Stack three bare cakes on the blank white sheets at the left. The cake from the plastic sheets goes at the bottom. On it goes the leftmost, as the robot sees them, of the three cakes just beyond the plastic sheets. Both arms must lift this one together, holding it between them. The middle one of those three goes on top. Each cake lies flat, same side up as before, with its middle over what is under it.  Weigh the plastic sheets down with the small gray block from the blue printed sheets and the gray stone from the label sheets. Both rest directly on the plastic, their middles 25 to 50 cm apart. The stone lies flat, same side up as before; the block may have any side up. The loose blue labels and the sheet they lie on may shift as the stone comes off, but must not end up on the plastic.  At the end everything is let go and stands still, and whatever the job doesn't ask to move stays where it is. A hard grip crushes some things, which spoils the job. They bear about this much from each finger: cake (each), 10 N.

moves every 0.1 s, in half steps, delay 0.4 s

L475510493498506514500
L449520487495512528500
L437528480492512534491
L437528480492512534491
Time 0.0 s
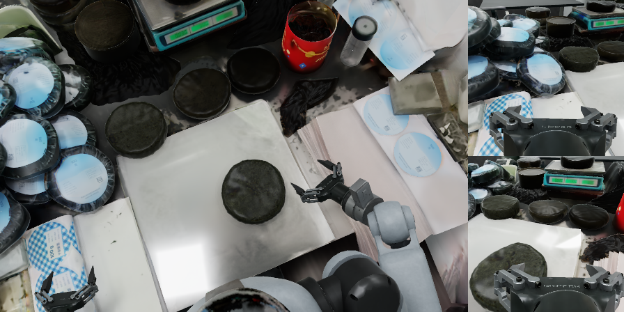C571 R550771334446559560576504565102e606729200 L398767269491556582599498512102e454721131

L438528478493512532488e462476492
L435528479493512532493e463478495
L436530477492512534491
L437528480492512534494
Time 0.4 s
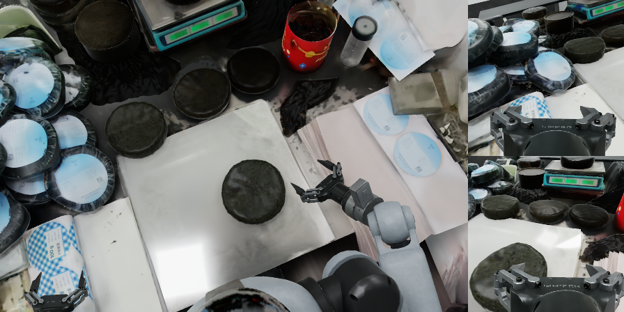C571 R550771334446559560576504565102e606729200 L388770267486556582598519504098e449719130

L439530480493512532491
L437528480493512532493
L435530479493512532491
L436528481493512532494
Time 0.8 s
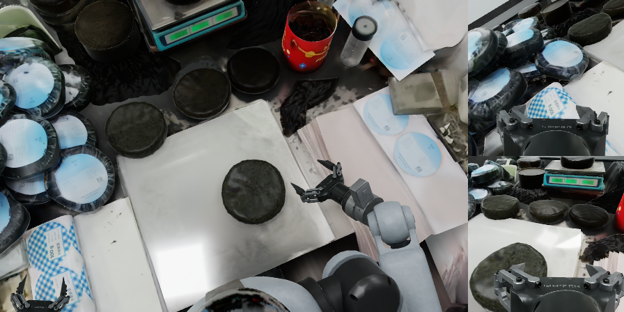C571 R550771334446559560576504565102e606729200 L376775263480555581590543493086e443715129

L437528480493512532491
L436526481492512534494
L436530481492512534491
L439530485495514533494
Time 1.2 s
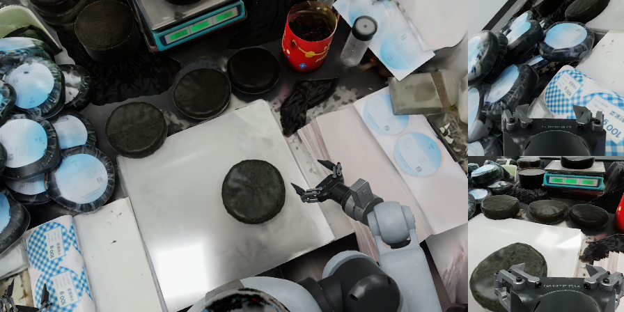C571 R550771334446559560576504565102e606729200 L363780260474554580576562482077e437715130

L463522489497506518500
L468524493496504514500
L470524500496508520500
L466526498496508520500
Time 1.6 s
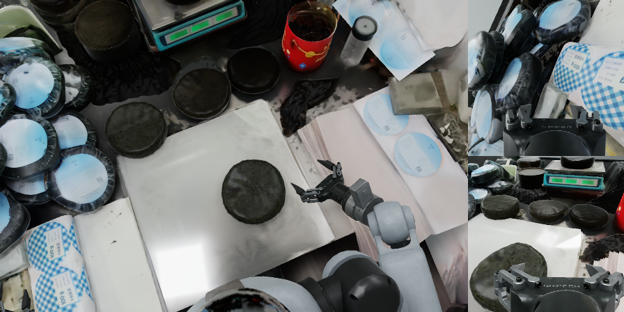C571 R550771334446559560576504565102e606729200 L351785257470550581556578472067e432715132

L476526501496506514500
L480522502498504510500
L486518503499502508500
L488514502499502508500
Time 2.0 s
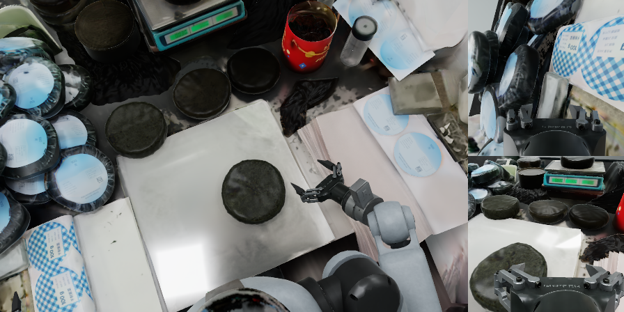C571 R550771334446559560576504565102e606729200 L344789256467548581542584467065e429718134

L492512503499502506500
L492510503500502504500
L492510503498502506500
L490510502498502506500
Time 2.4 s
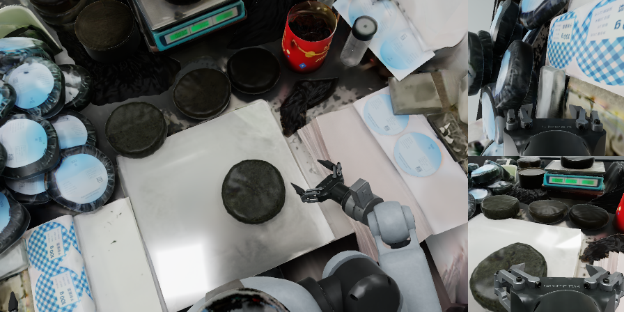C571 R550771334446559560576504565102e606729200 L341793256466547581535587465065e426720136

L492508503500502504500
L496506500
hold
hold
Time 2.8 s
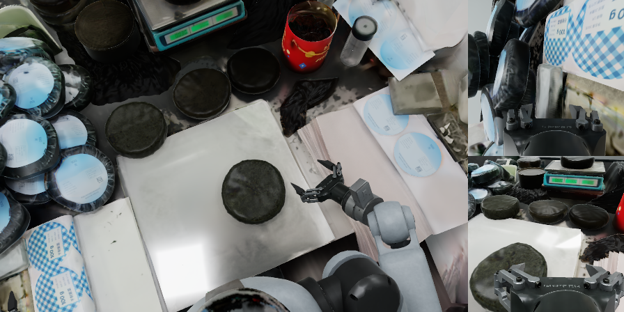C571 R550771334446559560576504565102e606729200 L340795257465546581531588463065e425721137

hold
L495508513
L488518523
L484520528
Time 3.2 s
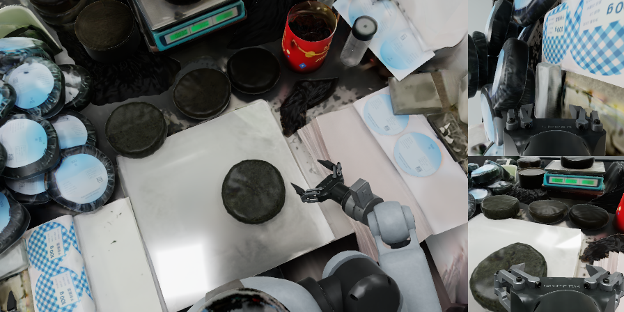C571 R550771334446559560576504565102e606729200 L339796257465546582529588463065e424722138

L483522525500502500500
L483516525
L483510525
L485506524
L485504524
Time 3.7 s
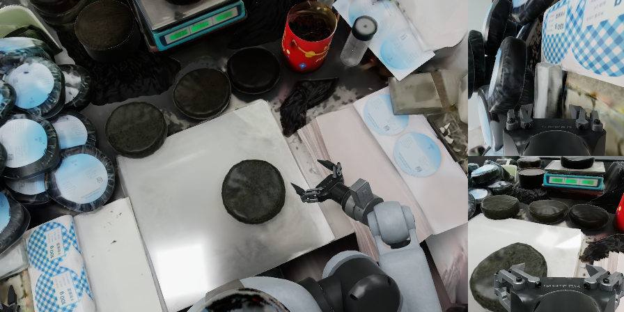C571 R550771334446559560576504565102e606729200 L336800263466545582529588463065e421725142

L485502524
L486502527
L490500518500498500482
L494498508500498500482
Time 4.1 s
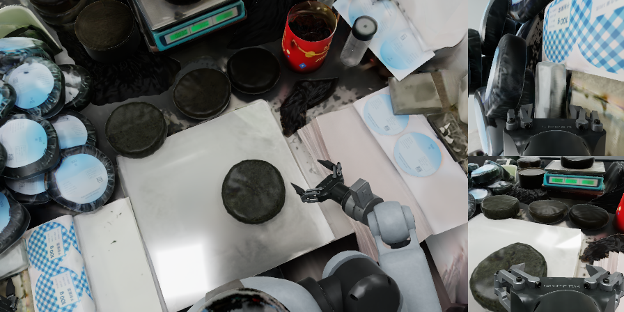C571 R550771334446559560576504565102e606729200 L334801267466545582528588463065e417727145

L496492505500500500469
L498490506501500498478
L499488506503500499469
L500490504502500501477
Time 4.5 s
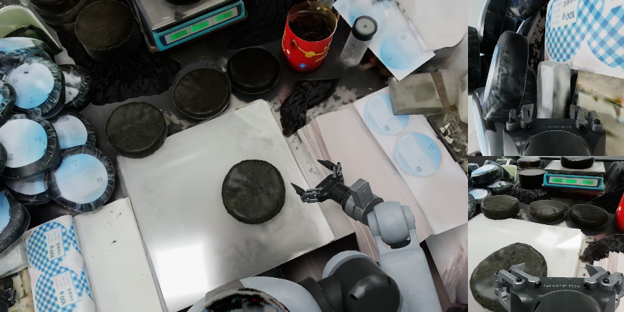C571 R550771334446559560576504565102e606729200 L332802271466546582529588463056e415729148

L500490504502500501466
L499488506502500501466
L499488506502500501466
L499486506
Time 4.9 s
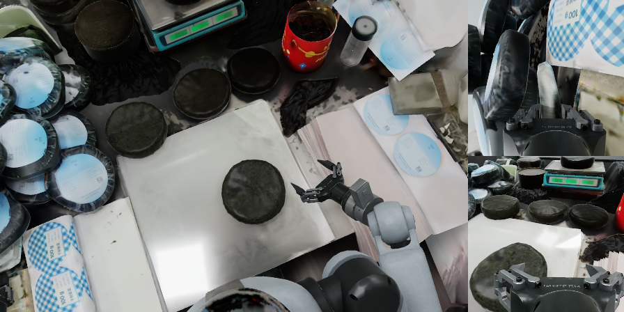C571 R550771334446559560576504565102e606729200 L331801271466546582529588463035e414728148

L503476497
L507464488
L510452482
L512444483
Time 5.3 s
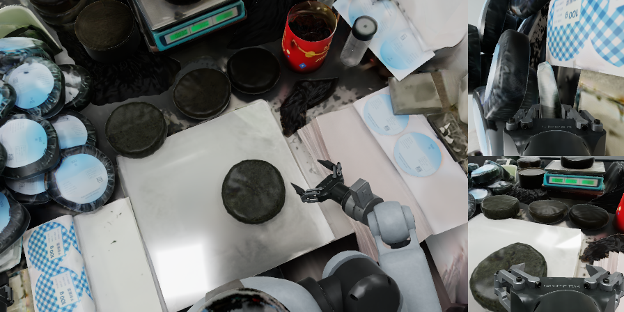C571 R550771334446559560576504565102e606729200 L331801271466547582529588462035e415728147

L513434484
L514428482
L515422480
L515422480
